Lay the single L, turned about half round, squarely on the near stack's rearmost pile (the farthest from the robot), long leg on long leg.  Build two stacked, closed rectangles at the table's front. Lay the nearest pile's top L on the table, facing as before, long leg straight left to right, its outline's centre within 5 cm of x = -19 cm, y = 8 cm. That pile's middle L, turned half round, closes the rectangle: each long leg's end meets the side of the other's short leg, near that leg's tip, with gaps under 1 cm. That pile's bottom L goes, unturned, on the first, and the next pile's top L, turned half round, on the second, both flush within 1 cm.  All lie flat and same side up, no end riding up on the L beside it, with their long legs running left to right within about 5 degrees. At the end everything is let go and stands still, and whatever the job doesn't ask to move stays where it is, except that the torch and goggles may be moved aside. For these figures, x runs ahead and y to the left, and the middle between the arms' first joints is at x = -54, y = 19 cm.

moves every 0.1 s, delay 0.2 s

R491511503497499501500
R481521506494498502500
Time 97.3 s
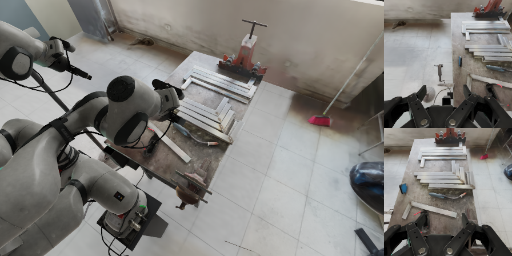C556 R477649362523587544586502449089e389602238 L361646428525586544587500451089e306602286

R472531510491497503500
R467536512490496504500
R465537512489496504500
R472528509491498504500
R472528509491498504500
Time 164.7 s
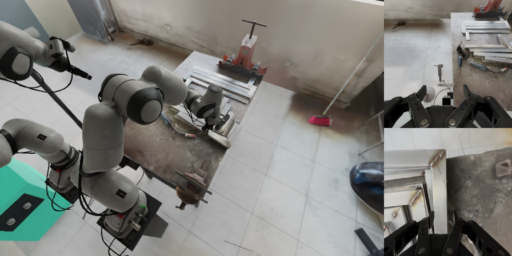C556 R524734400500600497436498423051e450597341 L361646428525586544587500451089e306602286

R505516508503498500500
R505516508504498500500
R506516509504499500500
R506515509504499500500
R506513508504499500500
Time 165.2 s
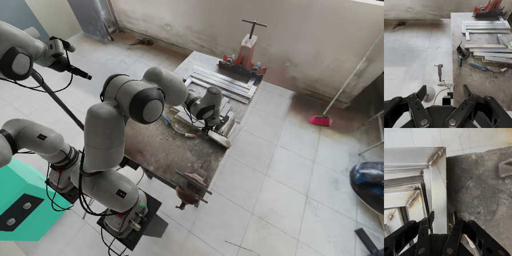C556 R524737400500600497436498423051e451598342 L361646428525586544587500451089e306602286

R506511508504498500500
R505510508504498500500
R505509508504498501500
R505509508503499501500
R505508506
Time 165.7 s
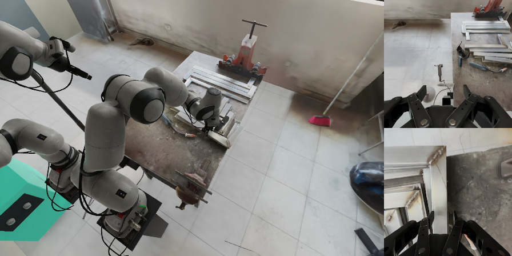C556 R524738400500600497436498423051e451599343 L361646428525586544587500451089e306602286

R505506505
R504504505
R503504504
R502502503
R501500502
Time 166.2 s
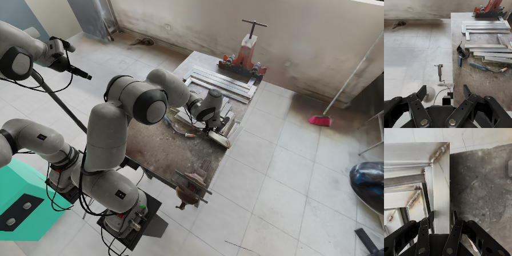C556 R525740401500600500437499423051e453600343 L361646428525586544587500451089e306602286

R500498501
R500497500
R499497500
R499498499
R498498499
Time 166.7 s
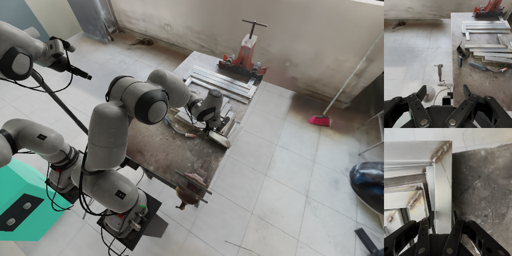C556 R525741402500600500437500423051e453601344 L361646428525586544587500451089e306602286

R498498498
R498498498
R498498498
R498499498500500500478
R498499498500500500478
R498499498500500500482
R498498498500500500490
R498498498500500500490
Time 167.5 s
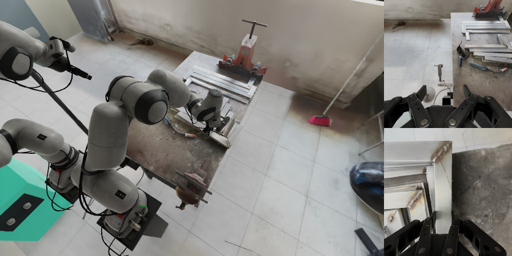C556 R526741402500600500437500423039e453601344 L361646428525586544587500451089e306602286

R498498498500500500490
R498499498
R498499498
R498499498
R498499499
R498494499
R499489499
R493479496
R487470493
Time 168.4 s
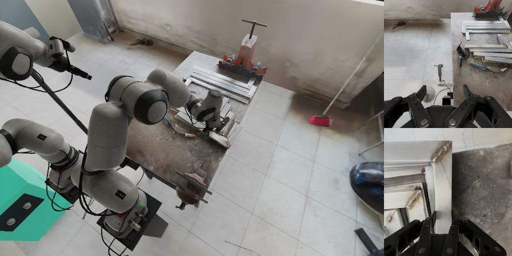C556 R525741401499600500437499423039e452599343 L361646428525586544587500451089e306602286

R474469491500498499490
R463472489
R455478488500498499490
R453483487500498498490
R455485487500498497490
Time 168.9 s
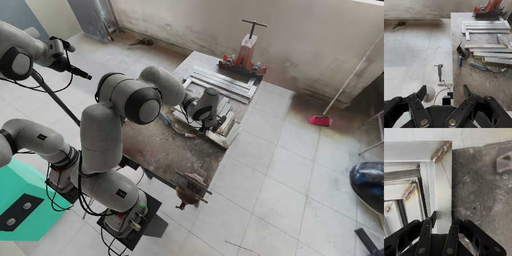C556 R515734398497600500438498421039e448593338 L361646428525586544587500451089e306602286

R457486487500498496490
R472487491501499496490
R473488490502499496490
R473490489502499496490
R469491486502499496490
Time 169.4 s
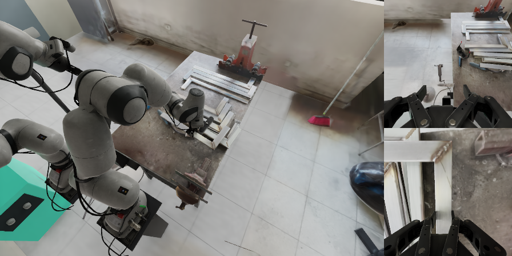C556 R498733394497600498441497420039e440586332 L361646428525586544587500451089e306602286

R477491491502499497490
R475493490502499497490
R475495489502498496490
R470497487502498496490
R478496492502499496490
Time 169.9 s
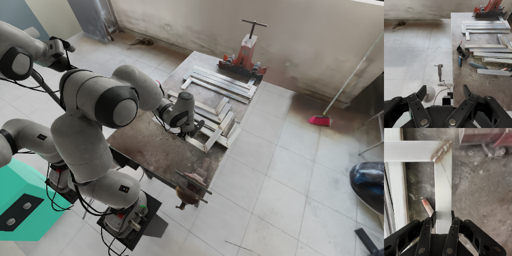C556 R485733388497600498443496418039e436582327 L361646428525586544587500451089e306602286

R476496491503499497490
R475497490503499497490
R470499488504498497490
R478497493503499497490
R475497492504498497490
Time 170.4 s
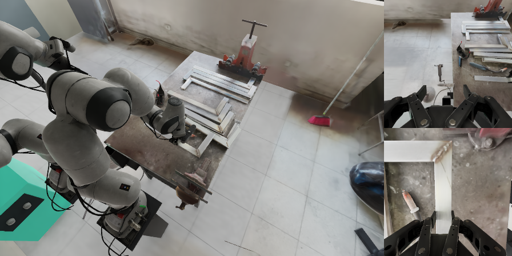C556 R472737379497600497445496417039e432580322 L361646428525586544587500451089e306602286

R474496491504498497490
R470496488504498497490
R477495494504499497490
R475493493504499497490
R474493492504499498490
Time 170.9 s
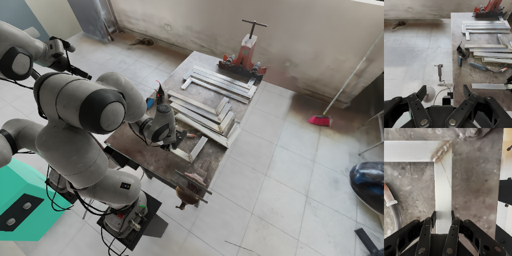C556 R461739372498600496448496415039e430578319 L361646428525586544587500451089e306602286

R470493489504498498490
R469493488504498498490
R472493490505498498490
R477493494505499498490
R486492502505500498490
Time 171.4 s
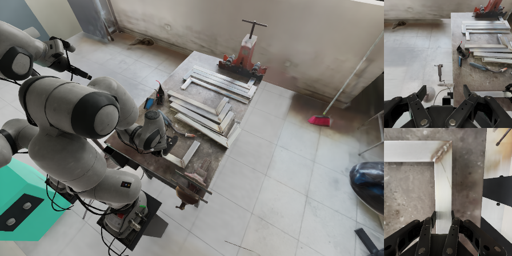C556 R448741362498600495451495413039e428576313 L361646428525586544587500451089e306602286

R494497508505500498490
R499502513505501498490
R502505515505501498490
R503507516504500498490
R505510515503499498490
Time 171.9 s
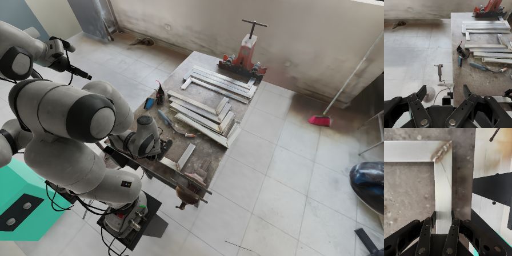C556 R443741358499600497451497413039e426575311 L361646428525586544587500451089e306602286

R506510515502499498490
R507510516
R509509517502499498490
R511508518503499499490
R511507519503499499490
